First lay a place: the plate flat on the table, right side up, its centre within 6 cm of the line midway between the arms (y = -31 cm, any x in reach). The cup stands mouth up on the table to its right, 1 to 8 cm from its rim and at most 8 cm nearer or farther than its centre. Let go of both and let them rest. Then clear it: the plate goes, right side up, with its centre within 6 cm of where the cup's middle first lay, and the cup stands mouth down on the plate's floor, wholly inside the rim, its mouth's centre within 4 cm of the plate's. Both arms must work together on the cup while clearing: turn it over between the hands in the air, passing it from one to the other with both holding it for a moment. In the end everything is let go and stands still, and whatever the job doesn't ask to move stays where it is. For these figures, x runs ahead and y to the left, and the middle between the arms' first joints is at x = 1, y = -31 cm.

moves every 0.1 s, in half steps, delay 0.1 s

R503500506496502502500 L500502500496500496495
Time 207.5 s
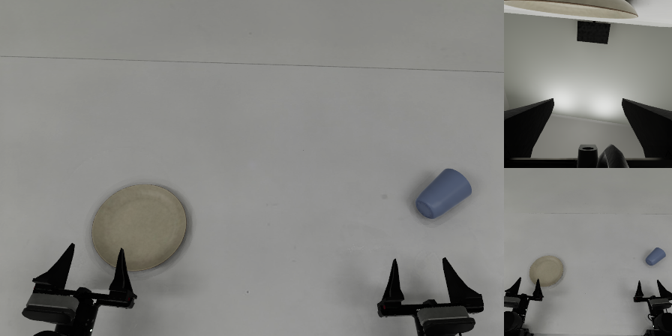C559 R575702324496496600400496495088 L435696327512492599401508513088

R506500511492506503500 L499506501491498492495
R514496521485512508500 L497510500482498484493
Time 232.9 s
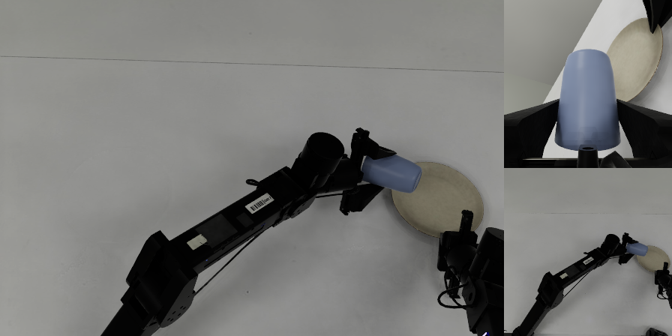C559 R597720343502567574503426567005 L569696367591528530491585448067

R509526490489500501496 L516514503491496495490
R504524487489502501522 L510510504496496496490
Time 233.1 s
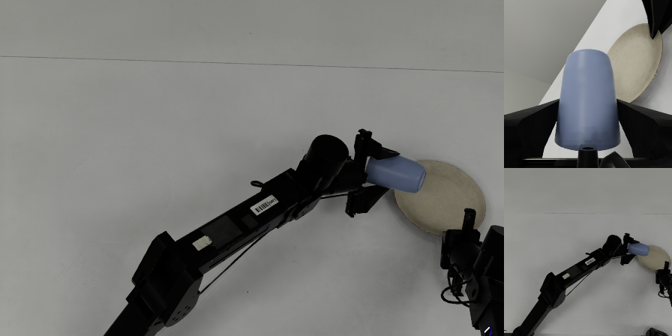C559 R598720344502567574503426567005 L571697368591527530494583445067

R501522484487502502522 L506508503
R499518486490502502515 L504508501
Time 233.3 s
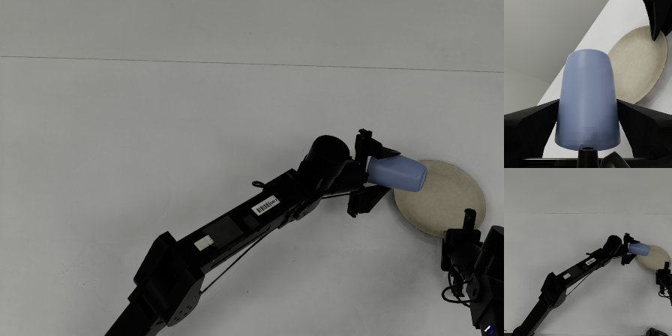C559 R598721344502568573503427568017 L571697368591527531495582443067

R498514487493502502500 L501512501
R498506482493502502500 L503512500
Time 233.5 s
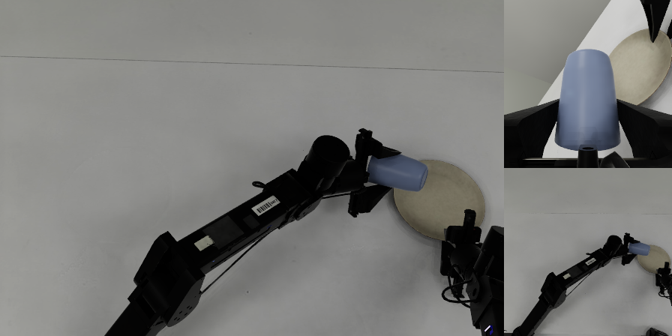C559 R598722343502569572503427569025 L571697368591526531496582444067

R499498477493500502500 L503512500
R496486469499498499517 L503508500
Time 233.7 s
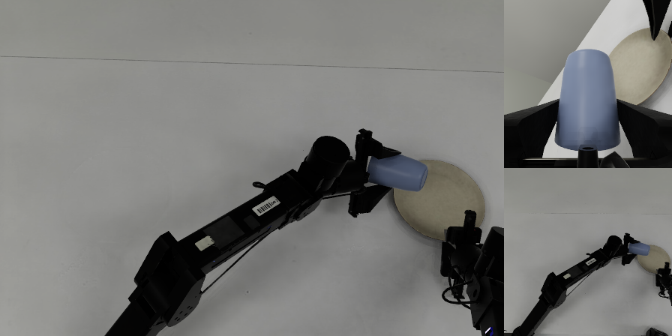C559 R598721342502569572503428569025 L572697368591526531496582444067

R491472465507492498517 L500504500
R481464480517486496519
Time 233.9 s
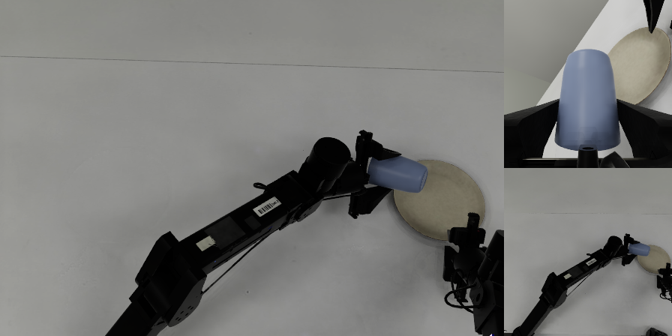C559 R598718340503567574502426567037 L572698368591527531495582443067

R471470493518482495512
R464466513525480493517
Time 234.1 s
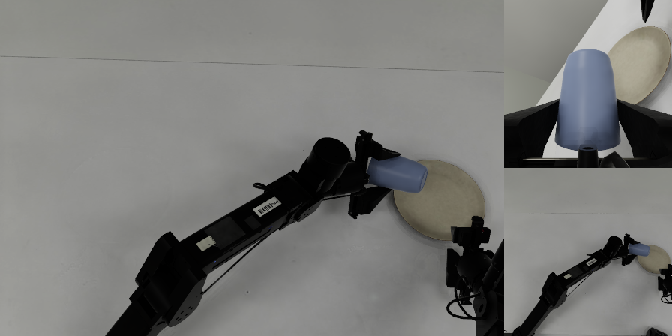C559 R597713339501562579497422562048 L572699368591527531495582443067

R457460526529478491512
R456458533531478490516
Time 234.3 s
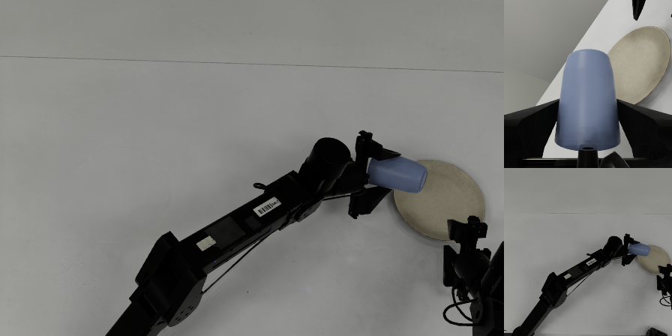C559 R594709341497554584491416554059 L572699368591527531495582443067

R458456535532478491511
R461460532529480491516
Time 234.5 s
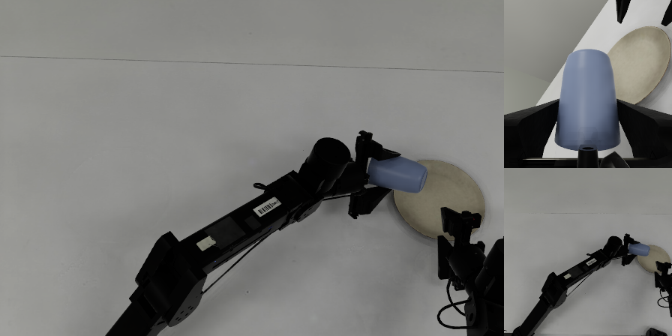C559 R590704344493545589485411544069 L572699368591527531495582443067

R465466527525480493512
R471476520518486495507
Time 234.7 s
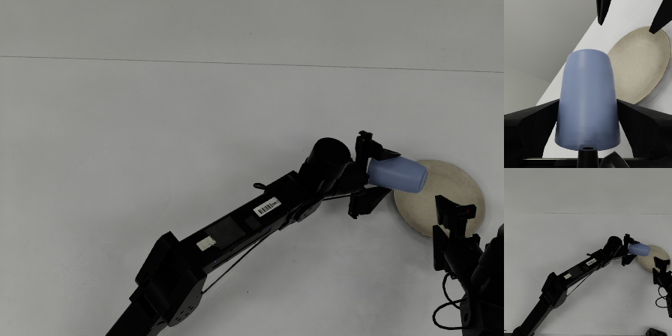C559 R586700348488536593480408533079 L572699368591527531495582443067

R475484515515488495506
R479488514512490495505
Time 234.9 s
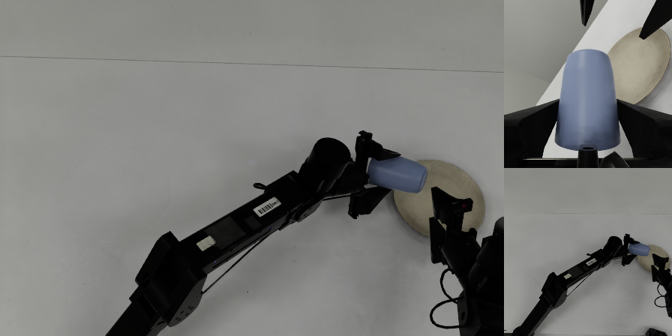C559 R584697350485530594477406526084 L572699368591527531495582443067

R482490511511490497500
R483494509508492497500
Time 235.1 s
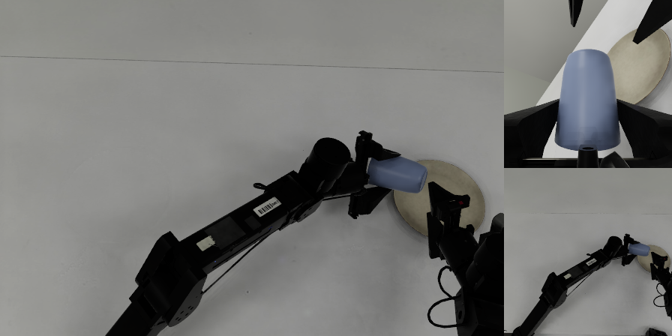C559 R583695351483525595475405521087 L572699368591527531495582443067

R485498508506492500500
R489502503
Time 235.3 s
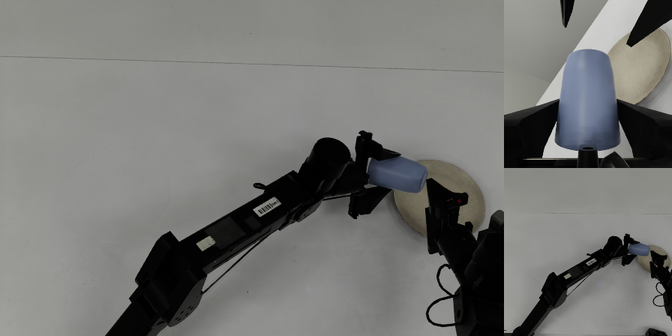C559 R582693352481522596473405517087 L572698368591527531495582443067

R489502503501494499500
R488500505504494498500
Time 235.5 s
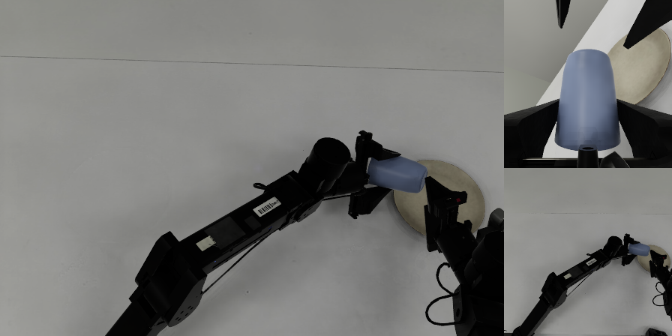C559 R581693353480521596473405515087 L572698368591527531495582443067

R486498506506494497500
R489500503
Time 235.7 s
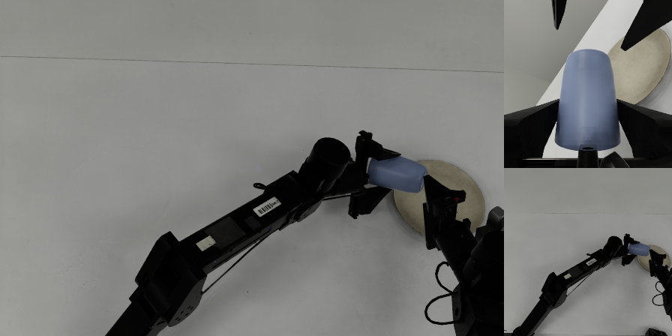C559 R580692353479518596472405512087 L572698368591527531495582443067

R494508500
R496512499
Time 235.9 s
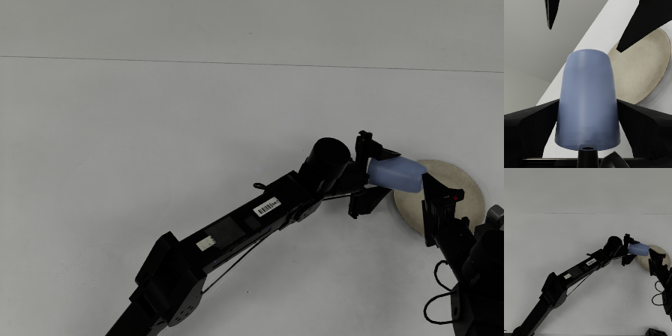C559 R579691354478517596471405510087 L572698368591527531495582443067

R496512499
R496512499
R497512497
R499510499
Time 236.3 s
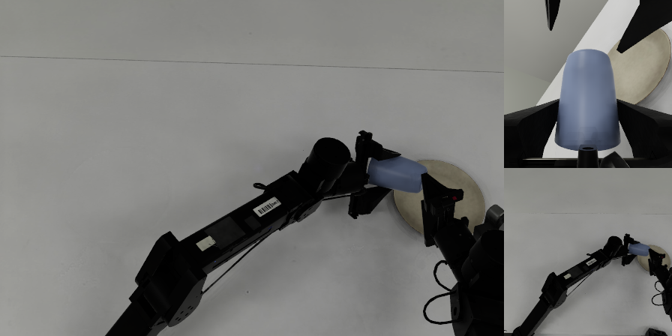C559 R579691354478517596471405510087 L572698368591527531495582443067

R499508499
R499506499
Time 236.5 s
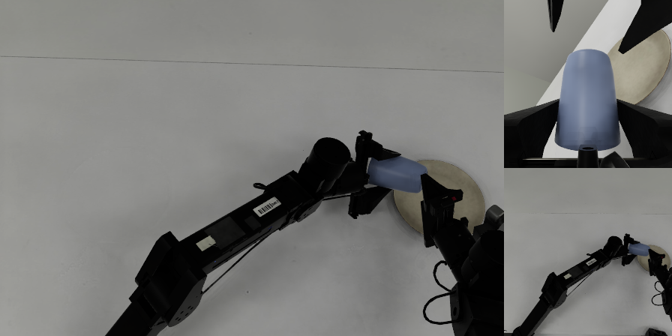C559 R579692354478518596471405511087 L572698368591527531495582443067

hold
hold
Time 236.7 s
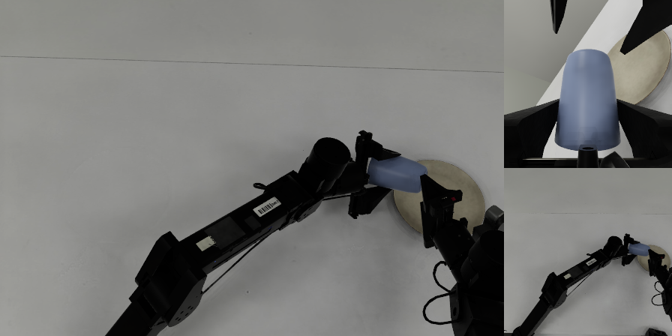C559 R579692354478518596471405511087 L572698368591527531495582443067

hold
R498502509
R494504519
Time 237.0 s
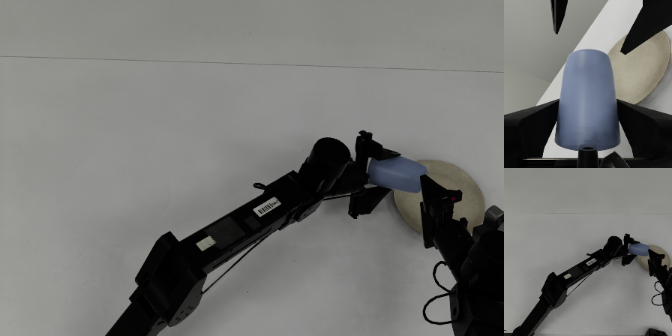C559 R579693354477519596471405512087 L572698368591527531495582443067

R493502537501498501500
R493496553
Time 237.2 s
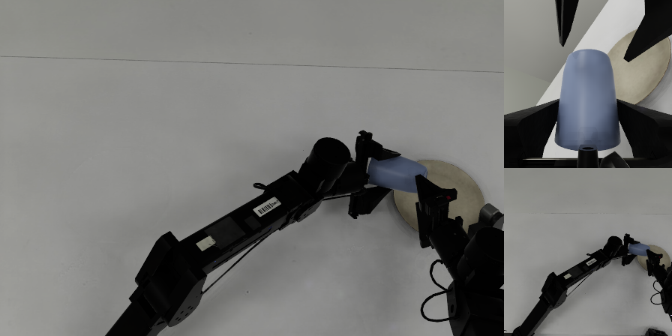C559 R577695356476520595471405513087 L572698368591527531495582443067

R493494550506502503500
R494494543506502503500
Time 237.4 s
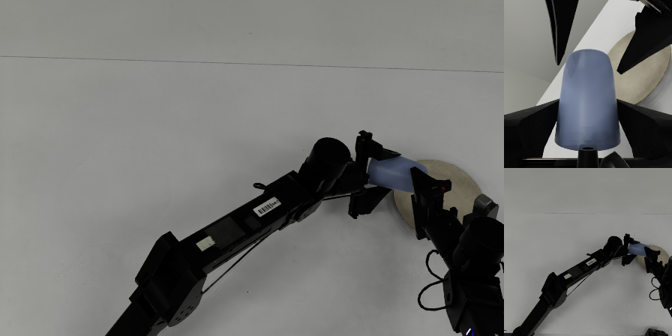C559 R576696360475520595471405513087 L572698368591527531495582443067

R500490527
R504488517
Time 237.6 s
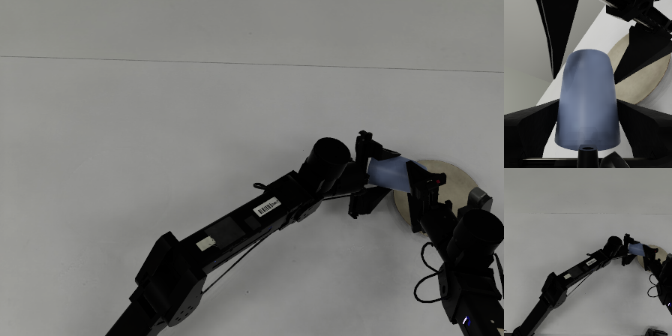C559 R575696364474520595472405512087 L572698368591527531495582443067

R505488510503504500460
R503490508503504500460
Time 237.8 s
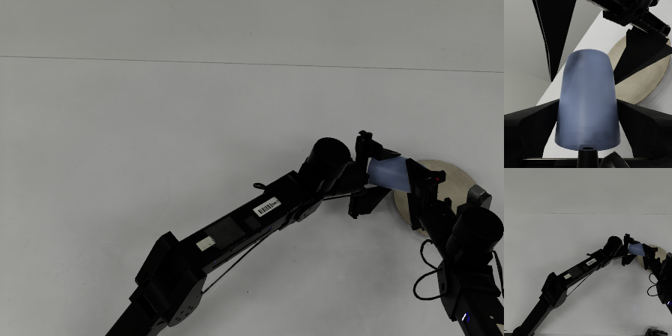C559 R575696364474519595472405512080 L572698368591527531495582443067

R503492506501502501460
R504492504503502500460
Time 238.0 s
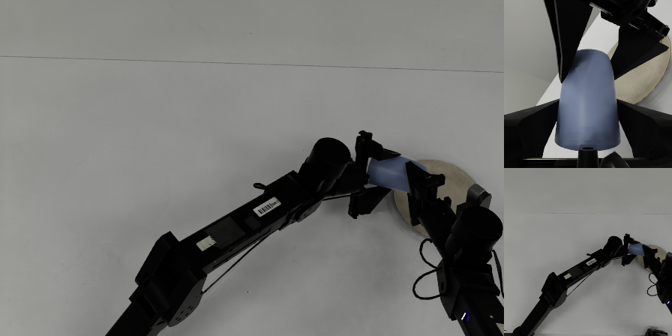C559 R575696365475519595472405511061 L572698368591527531495582443067

R504492504501502501460
R504492504501502501460
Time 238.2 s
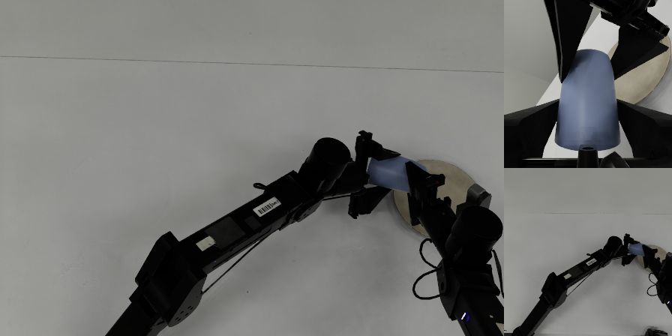C559 R575696365475519595472405511061 L572698368591527531495582443067

R504492504
R504494504
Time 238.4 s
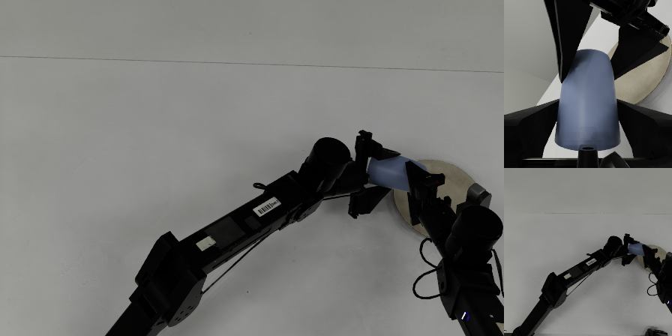C559 R575695365474519595472405511061 L572698368591527532496582443067

R504496501
R504496501
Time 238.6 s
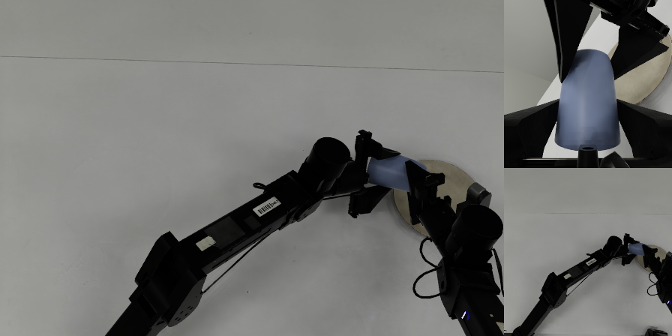C559 R575695365474519595472405511061 L572698368591526532496582443067

R504496501
R504496501
R504496501 L500502500499502501521
R504496501 L500502500499502501521
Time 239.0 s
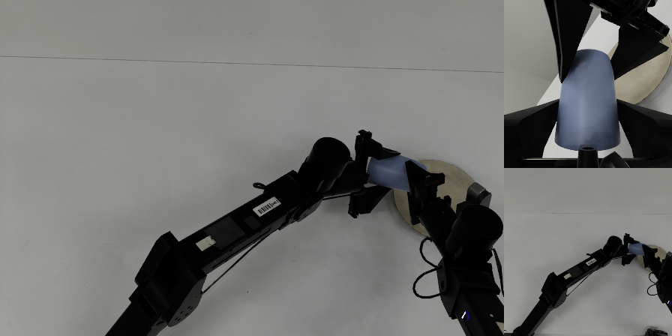C559 R575695365474519595472405511061 L572698368591527532496582443068

R504496501 L499502499499500501517
R491502498500494497490 L497506503
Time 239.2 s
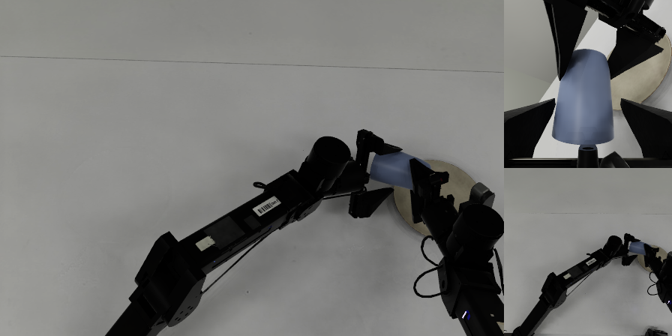C559 R577694366478518596474404512061 L572698368591527531495582443086

R490504496500494497490 L490502499
R493504496 L483496495
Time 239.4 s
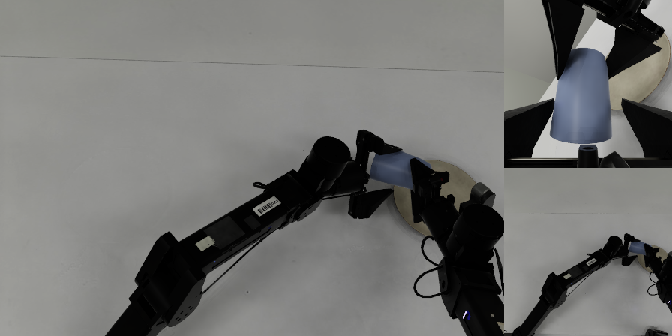C559 R577694366477518596473404512061 L571698368591527531495582443087

R501504499495496490490 L466488490
R508506500492498485490 L451484488
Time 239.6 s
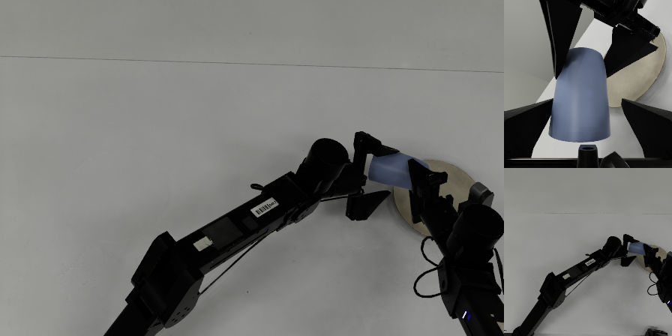C559 R576695365476519595472405511061 L569698367591528531495582442087

R520508502487500475490 L447478487
R527510500483500468490 L447476487
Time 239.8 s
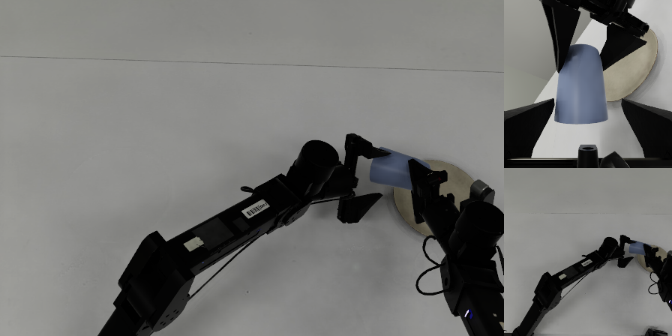C559 R577695366476522595467407513061 L565698365591529531495581442087

R531514498477500463490 L460478488
R531518498475498462490 L471482493
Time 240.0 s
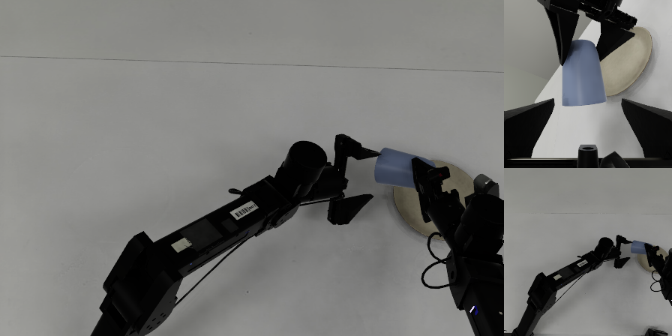C559 R580694366479529593458411518061 L560696364591528531495581442087

R531520498477498460490 L486490498
R531524498474498460490 L494494500
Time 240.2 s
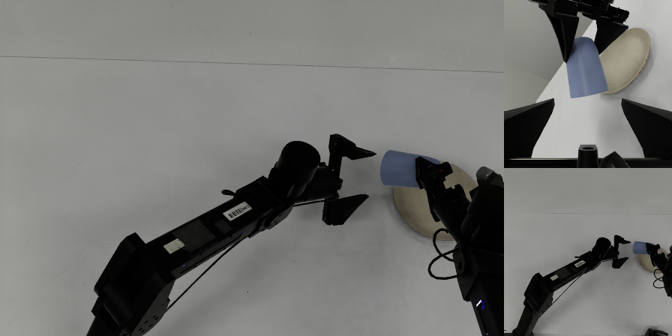C559 R583695366482537591447418523061 L558695363591528531495581442087

R534522498474500460490 L497494500
R534520498474500460490 L497494500
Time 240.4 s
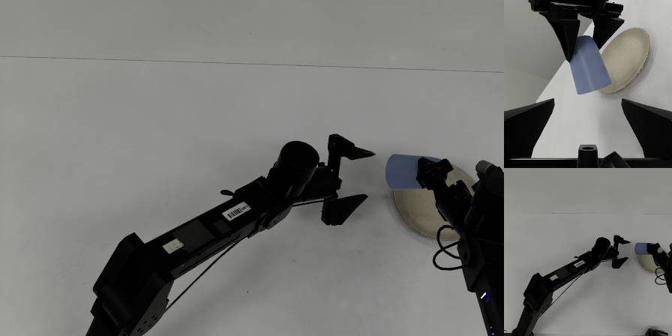C559 R585696366487545588438427528061 L558695363591528531495581442087

R535520497474500460490 L497494500
R534520495475498462490 L499494501
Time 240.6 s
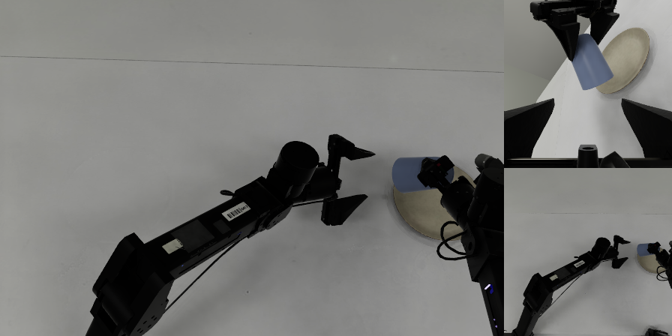C559 R589696367493553585429438533061 L557695363591528531495582442087

R531520496475498462490
R530518497475498462490
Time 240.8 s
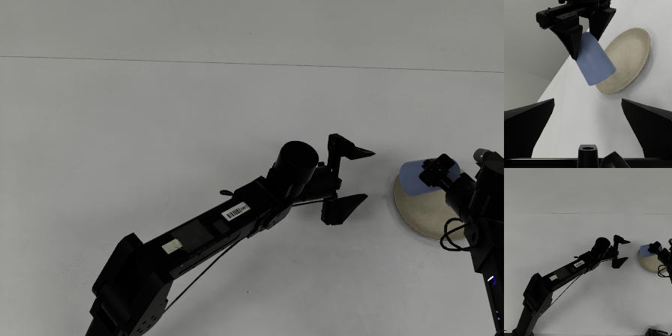C559 R592697366499559581422449536061 L557694363591527532495582443087

R531516498474498460490
R532516497474498460490
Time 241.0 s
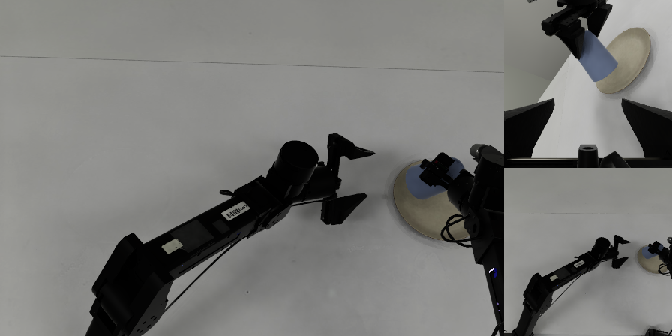C559 R595698367506564577416461539061 L557694363591527532495582443087

R528522496475498462490
R524526495475500462490
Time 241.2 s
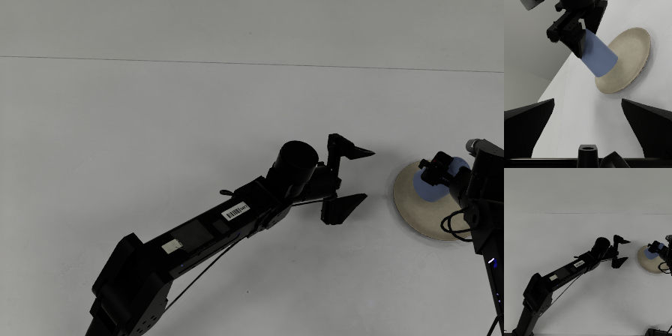C559 R598699367514568572412475541061 L557694363591527532495582443087

R515534495478500467490
R510538495482500473490
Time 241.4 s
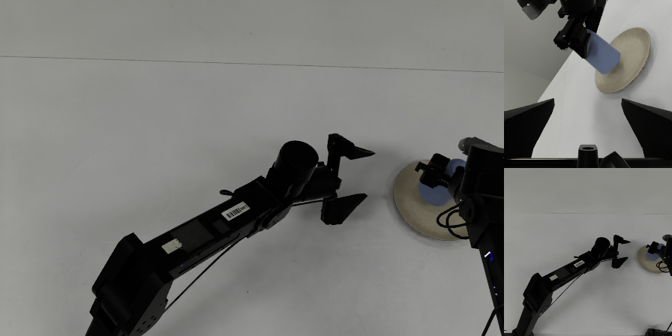C559 R599701367522571567410488541061 L557694363591527532495582443087

R506540497488500484490
R503542497494500492490
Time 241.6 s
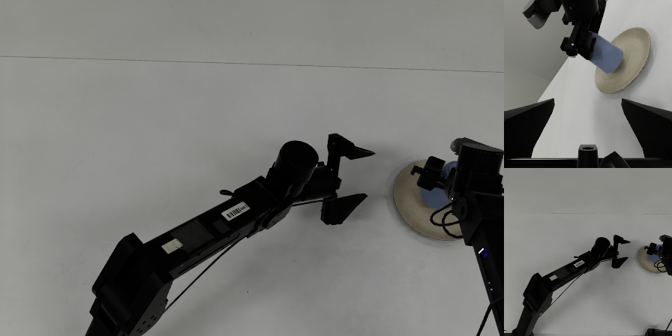C559 R600704366527572564409497541061 L557694363591527532495582443087

R501530499
R500518500
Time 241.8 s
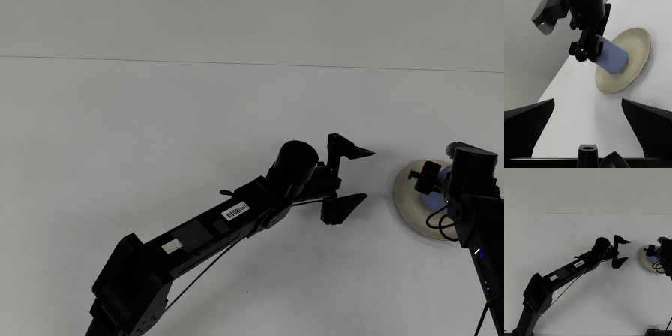C559 R600707366528572564409499541061 L557694363591527532495582443087

R501510499499502499528
R500510497497502500528
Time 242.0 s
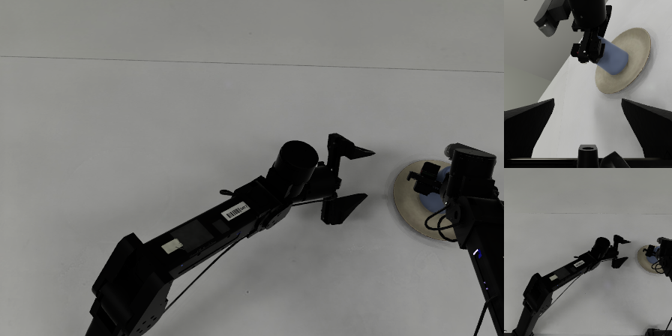C559 R600707366528571564409499541063 L557694363591527532495582443087

R500510497497500500522
R498510496497500500505
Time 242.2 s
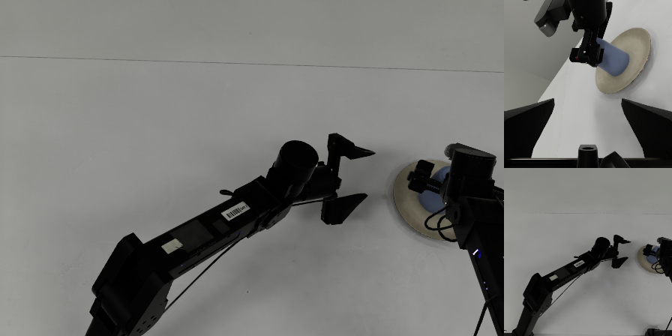C559 R600707366528571564409499541085 L557694363591527532495582443087

R497504489
R493494483
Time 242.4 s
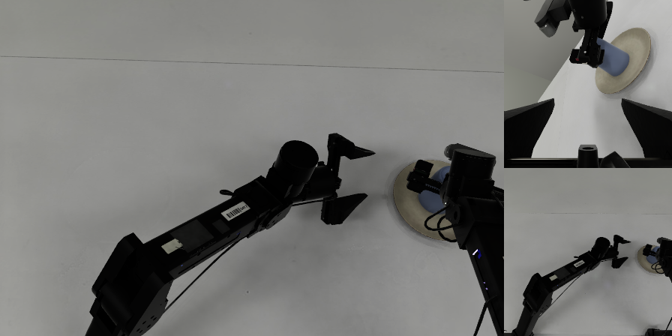C559 R600708366528572564409500541087 L557694363591527532495582443087

R489474471
R485462463
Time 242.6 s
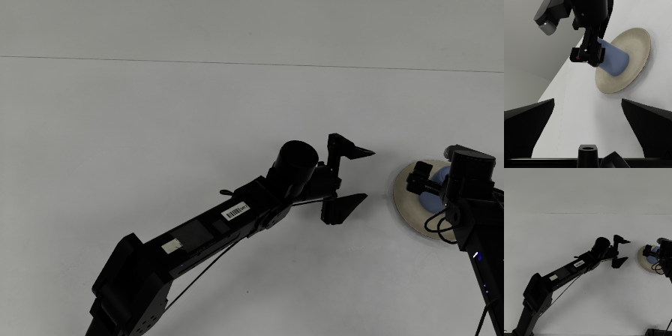C559 R599707365528572564409500541087 L557694363591527532495582443087

R485452463
R489452471
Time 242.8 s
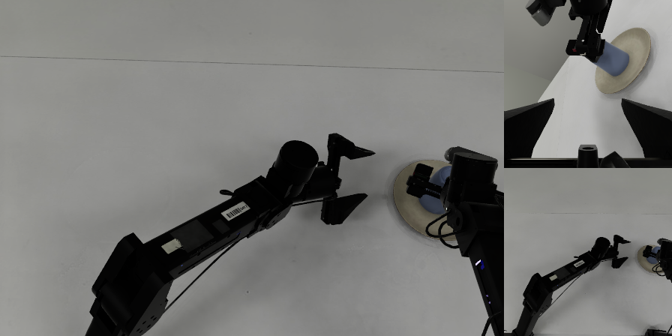C559 R598703361528572564408500540087 L557694363591527532495582443087

R493464478
R495470482
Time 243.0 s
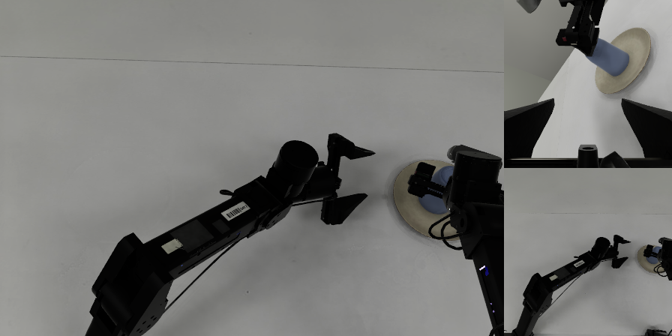C559 R597698359528572564408500540087 L557694363591527532495582443087

R496472486
R497472489
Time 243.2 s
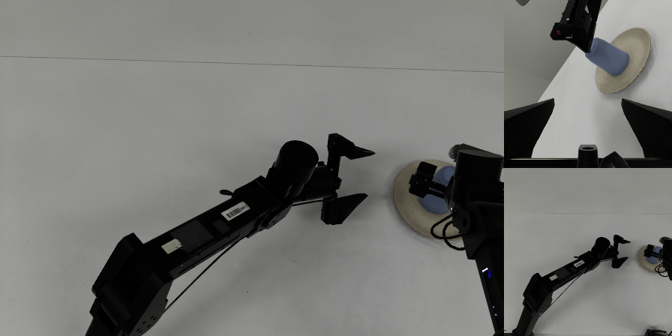C559 R596695358528572564408500540087 L557694363591527532495582443087

R498478490
R500480492
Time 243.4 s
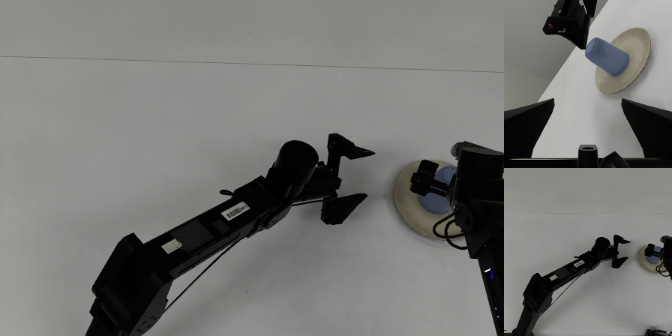C559 R596693357528572564408500540087 L557694363591527532495582443087

R500486492
R498486493
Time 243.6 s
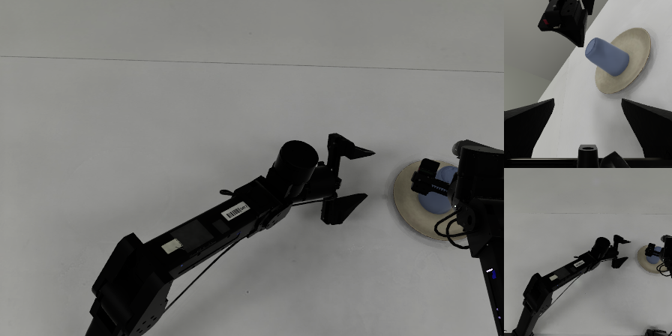C559 R596691357528572563409500540087 L557694363591527532495582443087

R498484493
R500482494
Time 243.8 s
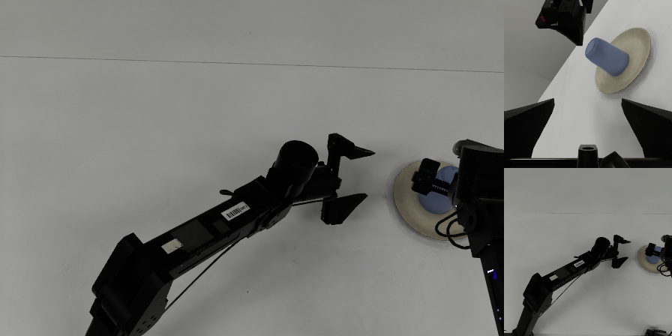C559 R596690357528572563408500540087 L557694363591527532495582443087

R500486494
R500492494
